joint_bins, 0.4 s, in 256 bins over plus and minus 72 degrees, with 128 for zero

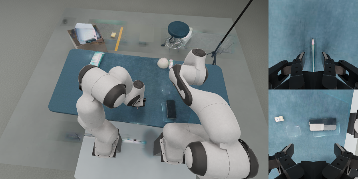R joints 1 -40 0 -154 1 113 46, 325 -240 297, -2 2 -100, -100 0 2, 85. L joints -30 6 -7 -164 3 170 87, 279 37 27, 0 0 -100, -15 99 0, 36. Camera -185 33 1168, 46 3 -89, 8 -100 1

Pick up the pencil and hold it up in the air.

128 128 128 128 128 128 128 255 128 129 128 128 129 129 127 109
